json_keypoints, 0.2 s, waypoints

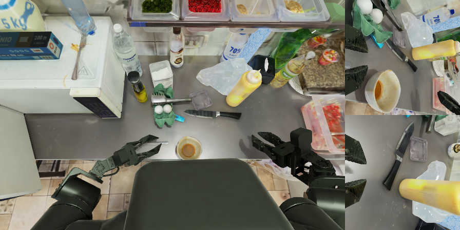R 267 -342 142, 62 25 -74, 37 -93 0, 29. L 247 80 109, 45 -78 -42, -89 -44 -14, 25. Camera 131 25 813, 32 -1 -95, 0 -100 1
{"right": {"points": [192.5, -371.3, 231.0, 258.1, -319.0, 141.9, 276.1, -364.2, 141.9]}, "left": {"points": [192.4, 174.4, 159.7, 227.0, 70.4, 105.9, 266.9, 90.1, 112.2]}}

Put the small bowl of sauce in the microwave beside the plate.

{"right": {"points": [192.6, -371.1, 231.5, 257.2, -317.6, 142.2, 276.1, -363.6, 142.1]}, "left": {"points": [165.1, 120.2, 161.0, 183.7, 12.4, 105.9, 229.8, 28.4, 112.1]}}
